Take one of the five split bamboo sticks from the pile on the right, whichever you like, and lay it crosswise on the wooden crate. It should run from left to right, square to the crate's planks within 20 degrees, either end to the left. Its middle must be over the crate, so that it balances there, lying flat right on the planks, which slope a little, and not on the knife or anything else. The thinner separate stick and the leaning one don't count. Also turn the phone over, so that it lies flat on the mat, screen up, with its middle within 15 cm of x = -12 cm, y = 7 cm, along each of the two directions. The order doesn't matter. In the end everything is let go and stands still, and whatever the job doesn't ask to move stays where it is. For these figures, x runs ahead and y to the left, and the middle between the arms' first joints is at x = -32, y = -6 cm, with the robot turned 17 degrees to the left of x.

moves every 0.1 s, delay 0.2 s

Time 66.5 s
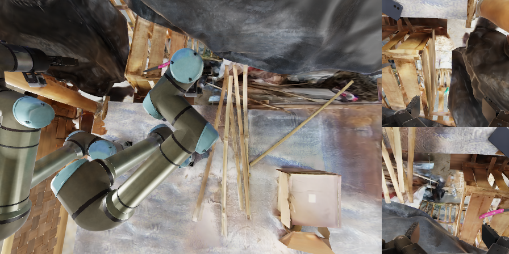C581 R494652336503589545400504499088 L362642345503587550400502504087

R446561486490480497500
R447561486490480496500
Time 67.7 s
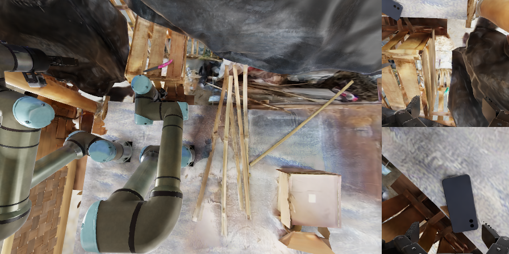C581 R440718324496600508428503430088 L362642345503587550400502504087

R479540501494489498500
R485529501496492499500
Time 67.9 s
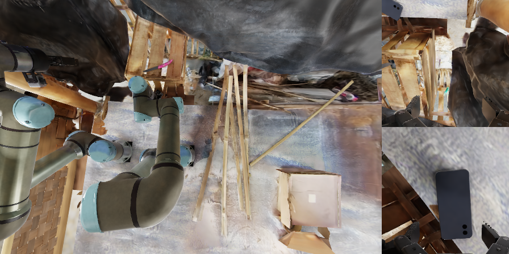C581 R434727324498600503435501424088 L362642345503587550400502504087

R493512501498497500500
R497506500
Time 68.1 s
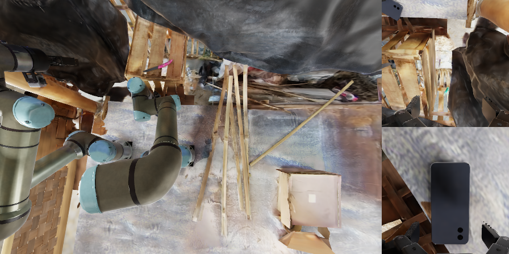C581 R429737324500600498442498418088 L362642345503587550400502504087

hold
hold
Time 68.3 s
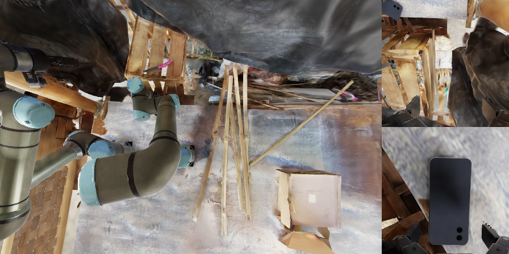C581 R428739324500600497444497417088 L362642345503587550400502504087

hold
R501505500
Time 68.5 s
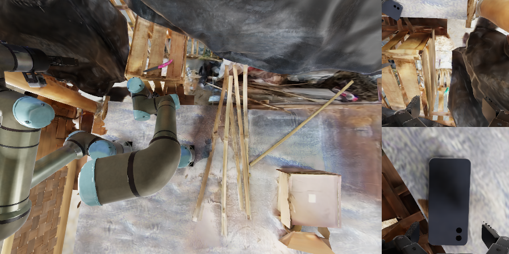C581 R428739324500600496444497417088 L362642345503587550400502504087

R502510500
R503521498500501500500
R503527497500502499500
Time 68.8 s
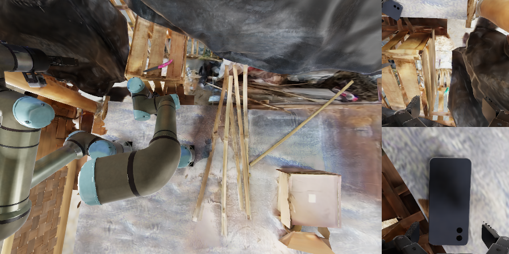C581 R428740324500600496444497417088 L362642345503587550400502504087

R502528496
R501523497
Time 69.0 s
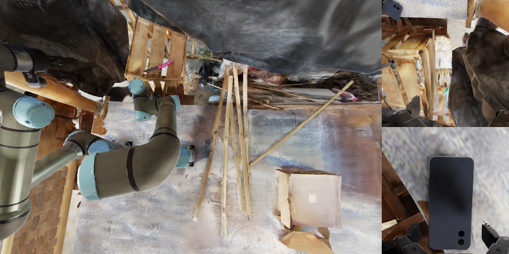C581 R429744324500600497443497418088 L362642345503587550400502504087

R500515498
R500510499
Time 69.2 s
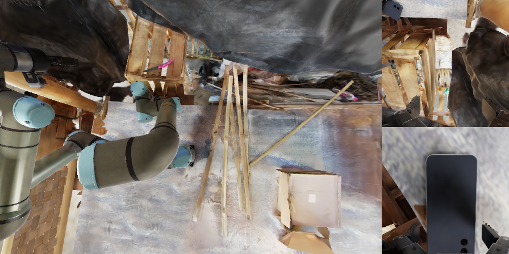C581 R429749324500600497442497418088 L362642345503587550400502504087

R500504499500500500460
R500502498500500500460
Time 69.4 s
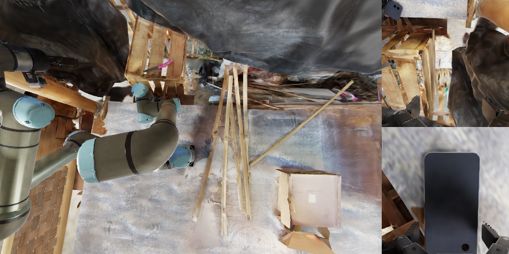C581 R429751323500600497442497418088 L362642345503587550400502504087

R500500498500500500460
R500500499500500500460
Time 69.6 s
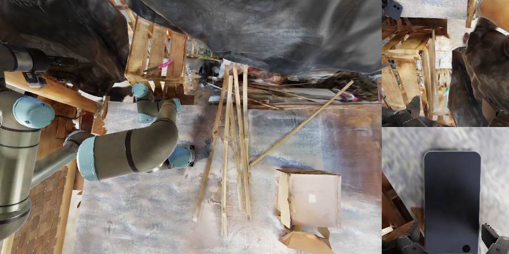C581 R429752324500600497442497418081 L362642345503587550400502504087

R500500499500500500460
R500500499500500500460
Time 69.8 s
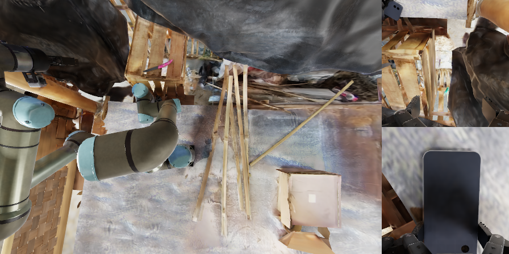C581 R429752323500600497442498418076 L362642345503587550400502504087

R500495499
R501491498
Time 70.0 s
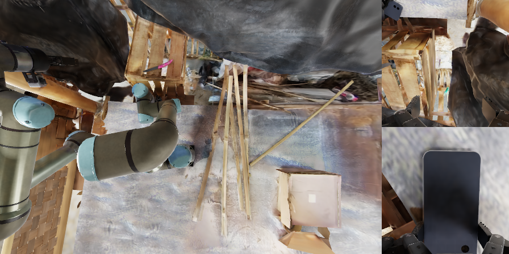C581 R429752323500600497442498418076 L362642345503587550400502504087

R501478498501499503490
R501469498501498505490
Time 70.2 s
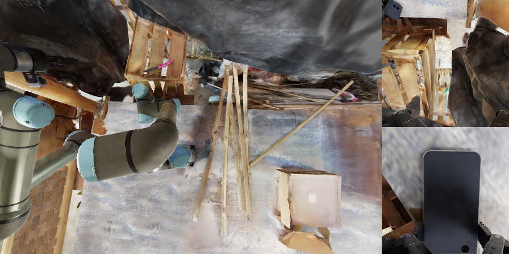C581 R429752323500600497442497418076 L362642345503587550400502504087

R502455497503495511490 L504503498501503499500
R502450495504493514490 L508506497502505498500
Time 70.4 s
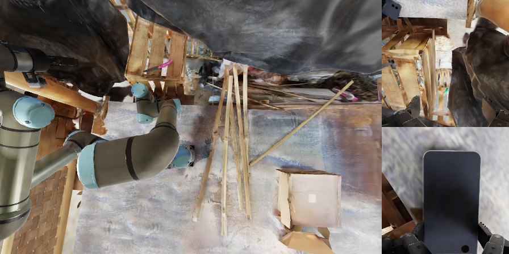C581 R429747322498600497443497418076 L362642345503587550400502504087

R503443495507491521490 L519515492505512495500
R503443494507489524490 L526520489507517494500
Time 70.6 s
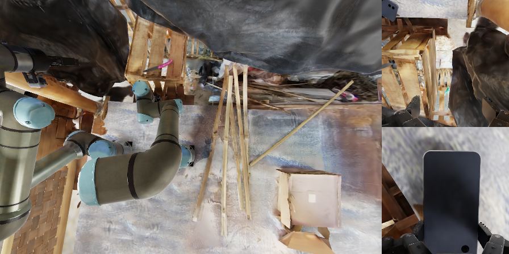C581 R430739321492600498446494416076 L363642345505586550400502506087

R503444495508488527490 L537529484510524491500
R501447496507488527490 L542532482512527490500
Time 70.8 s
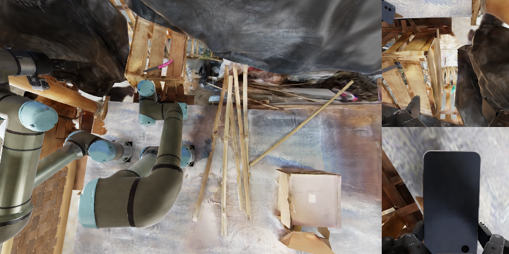C581 R430729320479598501452490413076 L367645344511584553401505514087

R499451499508488528490 L546536479513530488500
R498453501508488528490 L547535479513530489500
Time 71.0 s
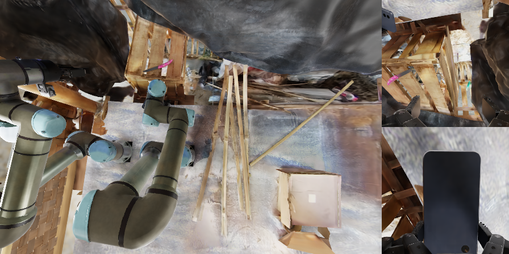C581 R430719319462592503461487409076 L373650341524580555405509529087

R497458502508488527490 L546535479513530489500
R497459503508488527490 L547536478513530489500
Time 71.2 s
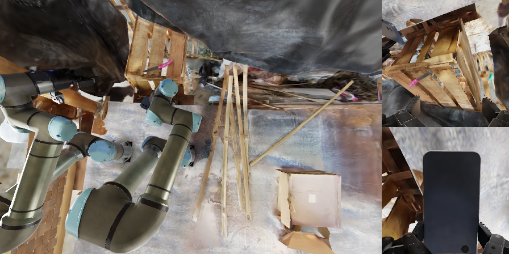C581 R430710318446584503471484406076 L382657337541573555413513548087

R497461503508488527490 L546536478513531488500
R497461504508488528490 L546536478513530489500
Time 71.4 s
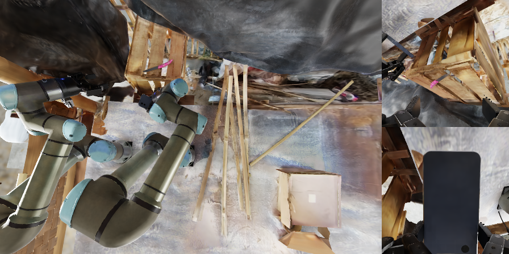C581 R429703319432573502481485403076 L391663333556565552425513564087

R497461503508488527490 L545536478513530489500
R497462503508488527490 L545536478513530489500
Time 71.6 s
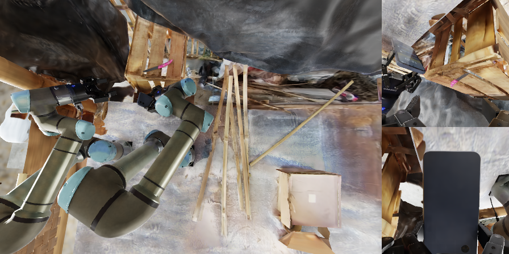C581 R429696319420560500491487401076 L399670329570556545440512579087

R498466502507490524490 L541532480511527490500
R499470502506491521490 L536529482509524491500
